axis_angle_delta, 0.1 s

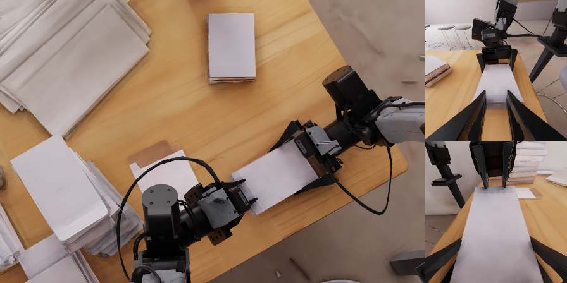R 309 -104 19, -1 95 -32, 100 1 -2, 87. L 310 -7 75, 3 -93 -36, -100 -1 -5, 35. Camera 206 120 1264, 17 -11 -98, -52 -86 0

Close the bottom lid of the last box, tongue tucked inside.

right position: 0.0 0.0 0.0; rotation: -0.72 0.65 -0.24 0.1; gripper: 8.4
left position: -0.4 1.0 -2.7; rotation: -0.53 0.84 0.01 5.2; gripper: 3.4
